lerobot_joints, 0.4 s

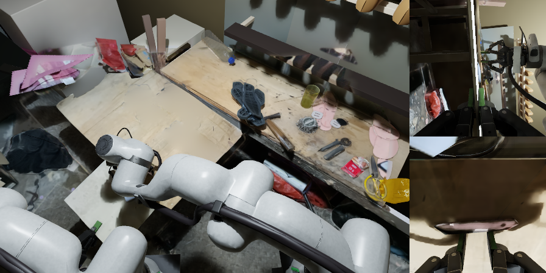R joints 63 61 -7 -63 -11 120 -71, 442 312 14, 21 -18 -96, 67 75 0, 29. L joints 63 64 24 -127 -69 70 107, 195 501 -22, 85 -52 4, -3 3 100, 4. Camera -1 52 1046, 48 1 -88, -3 -100 -2
{"right_j1.pos": 62.7, "right_j2.pos": 61.3, "right_j3.pos": -6.8, "right_j4.pos": -63.0, "right_j5.pos": -11.1, "right_j6.pos": 120.4, "right_j7.pos": -70.7, "right_grip.pos": 34, "left_j1.pos": 63.2, "left_j2.pos": 64.0, "left_j3.pos": 24.3, "left_j4.pos": -127.1, "left_j5.pos": -69.1, "left_j6.pos": 69.5, "left_j7.pos": 106.9, "left_grip.pos": 5}

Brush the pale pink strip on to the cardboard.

{"right_j1.pos": 63.8, "right_j2.pos": 65.5, "right_j3.pos": -5.1, "right_j4.pos": -56.9, "right_j5.pos": -8.6, "right_j6.pos": 118.4, "right_j7.pos": -68.0, "right_grip.pos": 34, "left_j1.pos": 61.6, "left_j2.pos": 62.9, "left_j3.pos": 23.8, "left_j4.pos": -128.9, "left_j5.pos": -69.3, "left_j6.pos": 70.5, "left_j7.pos": 107.5, "left_grip.pos": 0}
